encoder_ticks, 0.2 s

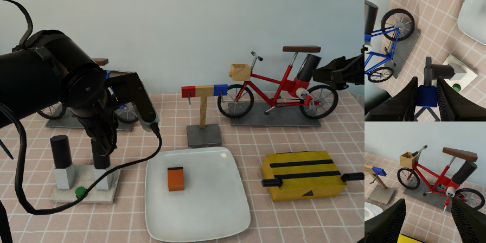R joints -11 82 -66 44 38 -58, 412 -277 271, 75 29 -59, 37 -93 1, 61. L joints -31 86 -72 25 60 22, 340 181 209, 50 17 -85, -75 -41 -52, 23. Camera 15 16 541, 70 1 -72, 0 -100 -2
1922,2986,1292,2547,2483,1393,61,1696,3025,1233,2328,2733,2298,23

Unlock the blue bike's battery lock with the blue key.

1922,2986,1292,2547,2483,1393,62,1766,3021,1205,2263,2719,2260,0
